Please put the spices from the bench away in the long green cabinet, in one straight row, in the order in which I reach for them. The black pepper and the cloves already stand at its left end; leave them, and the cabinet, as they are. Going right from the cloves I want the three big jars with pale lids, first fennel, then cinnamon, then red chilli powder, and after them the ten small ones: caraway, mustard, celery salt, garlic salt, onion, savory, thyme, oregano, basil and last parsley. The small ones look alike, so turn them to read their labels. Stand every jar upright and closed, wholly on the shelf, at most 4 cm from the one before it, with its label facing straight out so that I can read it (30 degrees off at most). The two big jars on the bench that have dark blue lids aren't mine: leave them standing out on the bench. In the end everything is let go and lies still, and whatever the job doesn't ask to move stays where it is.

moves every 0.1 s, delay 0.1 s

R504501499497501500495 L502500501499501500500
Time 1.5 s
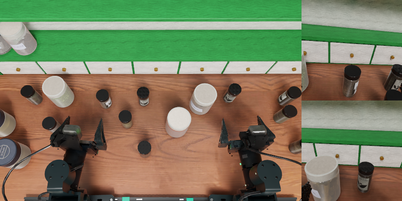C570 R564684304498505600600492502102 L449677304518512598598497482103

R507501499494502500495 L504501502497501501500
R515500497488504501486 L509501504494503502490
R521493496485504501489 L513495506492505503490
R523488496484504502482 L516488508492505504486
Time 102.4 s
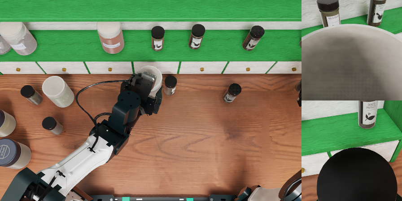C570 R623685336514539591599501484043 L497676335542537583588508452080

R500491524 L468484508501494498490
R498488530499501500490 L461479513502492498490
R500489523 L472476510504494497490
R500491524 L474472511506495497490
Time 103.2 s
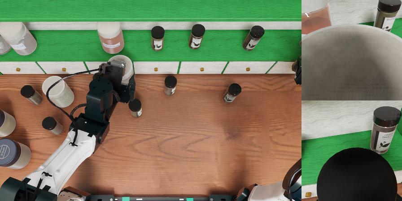C570 R619678352512540591599502486043 L474675344526540588595506468080

R500497523 L477473510506496498490
R499501527 L472472513506495498490
R500503529 L470473514506494499490
R503509530 L468475516506494499490
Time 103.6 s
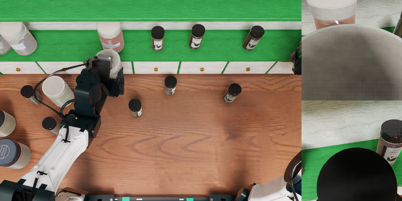C570 R618678359512540591599502487043 L465672348521539590597506475080

R505512531 L465479517505493500490
R505515532 L463482518503493500490
R505510524 L475484513503495500490
R505506523 L478483513504496500490
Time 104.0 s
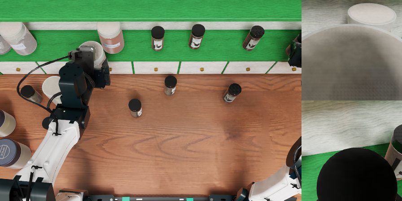C570 R619683368511542590599502486043 L452670353512538592599506484080

R506504525 L478484514504496500490
R506504528501502499504 L472485518504495500490
R504508527 L472486520504495500490
R504513520 L478489524504496500490
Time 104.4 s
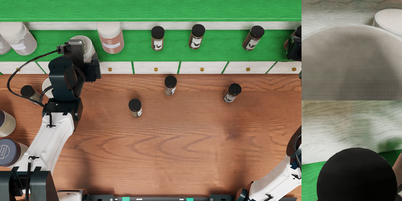C570 R620684375511541590599502487043 L444670358507539592599506490080

R503516515 L483491527504498500490
R503512510 L492495530504499500490
R503506507 L499497531505500500490
R502500506500502499517 L504497533505500500490
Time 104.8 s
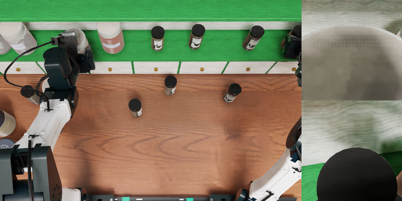C570 R620688377511542590599503486043 L440673368505539592600506493080

R502500506500501499517 L505497533504500500490
R502501506500501499511 L504495533505500500490
R501504504 L507493533505500500490
R500506499 L508498524504500500490
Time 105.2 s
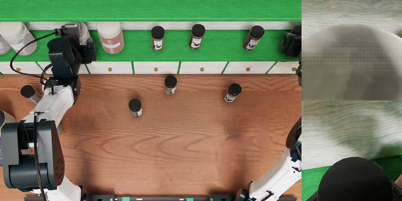C570 R620687379512541591599502486059 L439676378505538592600506492080

R500505494 L508503516503500500490
R499502484 L501502507
R497502474 L495502503
R494499466 L496502501500499500514
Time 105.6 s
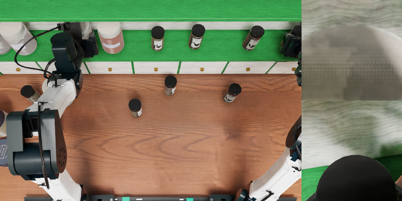C570 R619690376512543590599502486059 L440676382505535593599506492080

R494486464 L498502501500499500513
R493481464503502498500 L498502501500499500510
R491485464503503498500 L498498501
R487494465501504499506 L498496496
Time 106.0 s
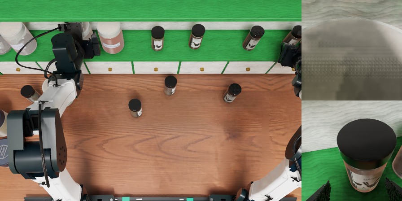C570 R615687367513541590599502485059 L440678382505536593599506492092

R484500466499504500506 L498496492
R482502468499505500508 L498495481
R480500471500505500505 L498494470
R477501472500505500505 L496490463500501500500
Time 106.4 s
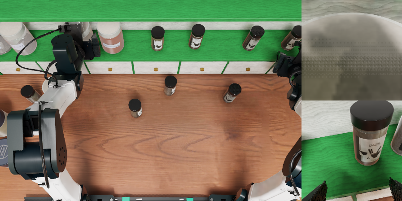C570 R610689358516542589598501481069 L440680379505538592599506492092

R478503472500505500500 L493482462500502500500
R478504472500506500500 L487483464495505500500
R479505472500506500500 L484490465490508500500
R479506471500506500500 L482494469489511501488
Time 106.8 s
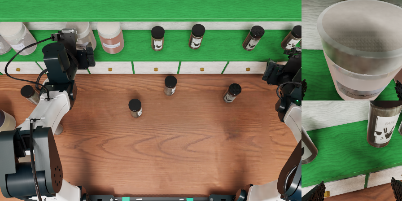C570 R602690352519542589598501478071 L435678368507546588599504490092

R480506471500506500500 L482491473490514502488
R480507471500506501500 L483485479491516503486
R480507472500506500500 L482477483494517503492
R481507472500506500500 L482476485495518504500
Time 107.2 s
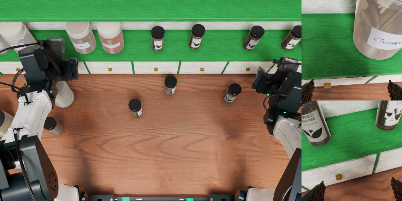C570 R594692345522542588597501475071 L426683359516564575598500480073

R481508472500507500500 L481480485494518505500
R482508471500507500500 L480487485494518506500
R483509471500507500500 L479495486493518506500
R484509471500507500500 L478500485492518506500
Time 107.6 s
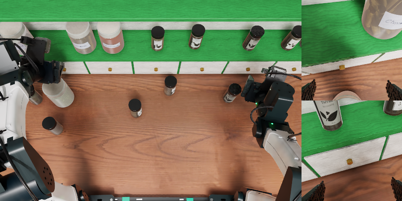C570 R586694338525542587596501472071 L418680352524574562594498467073

R484510471501506500500 L476500486492518507500
R484511471501506500500 L475498487493518508500
R484512471501507500500 L474498487494519508500
R485513472500507500500 L473500487494519509500
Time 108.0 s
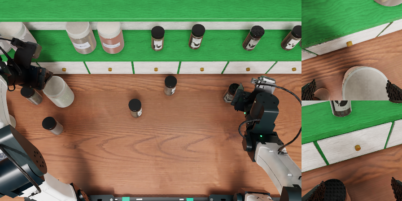C570 R578696331526542587596501471071 L409682345529584546588495454073

R487512472501507500500 L472501486493519509500
R488513472501508500500 L472503485493518510500
R488515472501508500500 L470505485492518512500
R489517473501508499500 L469507483491519513500
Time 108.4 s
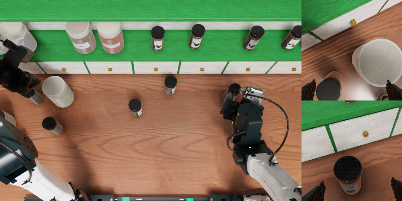C570 R569700325528541587595501469071 L401683340531590532580494440073

R491517473501509499500 L469509483491519513500
R498513479500508499500 L477507488494514510500
R502514484500509500500 L481510490495512509500
R503516487500508500500 L485512491494511507500
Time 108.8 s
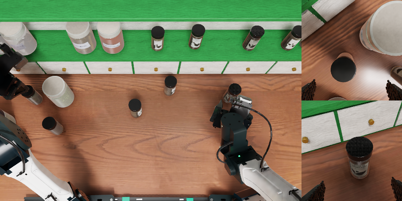C570 R564702321531540586594502466071 L393686335526594521570497429073

R501521487499507499500 L486513490494510506500
R504519487498506499500 L488512492495508505500
R508515491498506498500 L493510494497505504500
R510512495498505499500 L497508496498503503500
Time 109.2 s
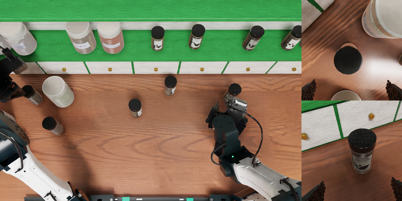C570 R562706320534540585593502462071 L390690333522596514564496423073

R510512497498503498500 L500510497498502501500
R509509499499503499500 L502512497
R508509500 L504515496497501499500
R509509500498502499500 L505517495496501499500
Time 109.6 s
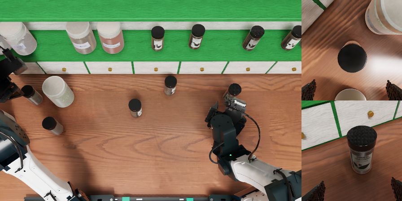C570 R562709321534540585592502462071 L389691334520597515563498423073

R510506500 L505515495496501499500
R508503500 L505513495497501499500
R505501499 L505511495497501499500
R504501499 L505509495497501498500
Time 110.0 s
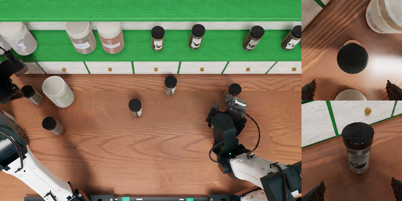C570 R564710321536541584592501460071 L389693334520597514563498423073

R504501499 L505508495497500498500
R504501499 L505508496497500498500
R504501499 L505507496497500498500
R503501498 L503505497
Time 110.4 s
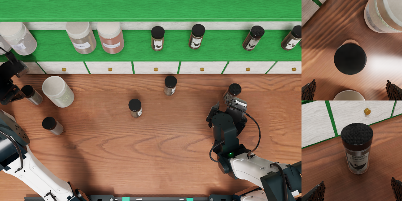C570 R564710321536541584592501460071 L389694333521597513563497422073

R502501498 L502503498
R501501498 L502502499
R501501498
R501501498
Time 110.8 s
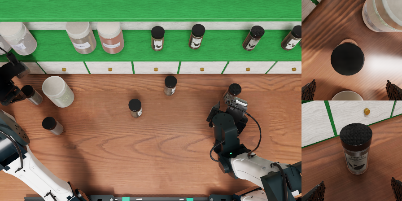C570 R564710321536541584592501460071 L389695332521597512563496422073

R501501498
R501501498
R501501498
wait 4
R501501503 L501502501
R503502506 L501503502
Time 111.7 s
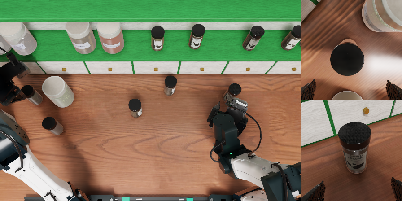C570 R565710321536541584592501460071 L390695332521597512563495422073

R506507513499501499500 L501509504
R508513518 L501513507
R509514525 L502518508
R507509530500499500500 L503519507
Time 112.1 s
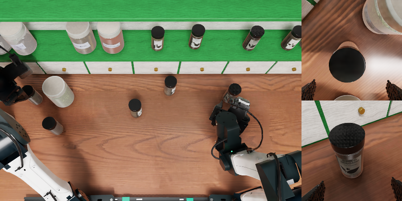C570 R569713324539541583590501457071 L390699334522597511563495422073

R502506525 L502513505
R500506522 L502511504
R500505521 L501510504
R501506521 L501510503
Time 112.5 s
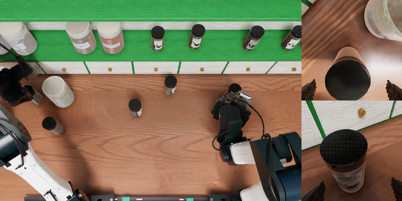C570 R571715330539541583591501457071 L391704335522597511563495422073

R501505519 L501509503
R499503515 L500505502
R499502514 L500504502
R499502515 L499504503
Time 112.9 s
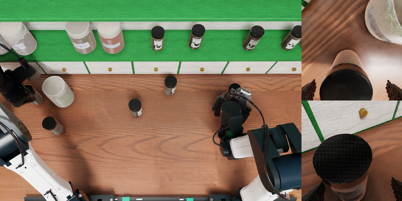C570 R572717333538541583591500458071 L392707335522597511563494422073

R500503516 L499505503
R500504516 L500505503
R500503515 L500505503
R499502512 L500503503
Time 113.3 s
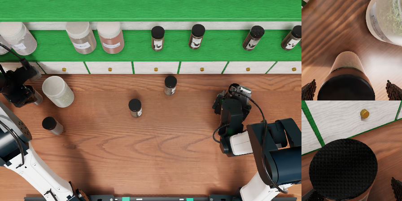C570 R573718335538541583591500458071 L392708336522597511563494422073

R499501510 L499502502
R498501509 L499500502
R498501509 L498499502
R498500509 L498499502
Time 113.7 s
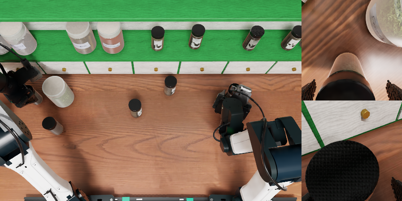C570 R573718336538541583591500458071 L393709336522597510563494422073

R498500509 L498499502
R498500506 L498499502
R499501503
hold
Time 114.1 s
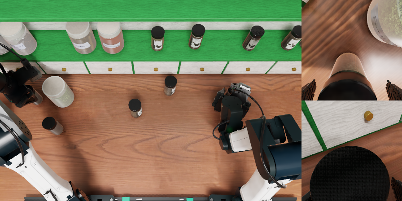C570 R572718338537541583591501459071 L392709336522597511563495422073

hold
hold
hold
hold
R500500500500500500460 L499499501501500501460
